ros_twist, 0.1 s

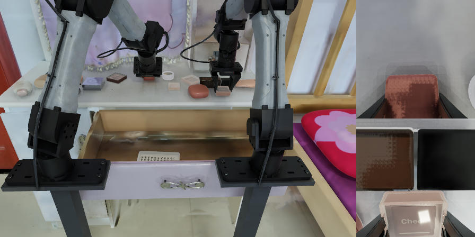R 381 -209 21, -2 0 -100, 0 -100 0, 50. L 503 56 16, 66 1 -75, 0 -100 -2, 42. Camera -411 -3 413, 84 -5 -55, -5 -100 3

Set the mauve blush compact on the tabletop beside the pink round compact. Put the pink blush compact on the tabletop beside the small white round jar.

right_twist: {linear: {x: 0.000, y: 0.000, z: 0.000}, angular: {x: 0.00, y: 0.00, z: 0.00}}
right_gripper: {position: 0.040}
left_twist: {linear: {x: 0.000, y: 0.000, z: 0.000}, angular: {x: -0.02, y: -0.03, z: 0.00}}
left_gripper: {position: 0.031}
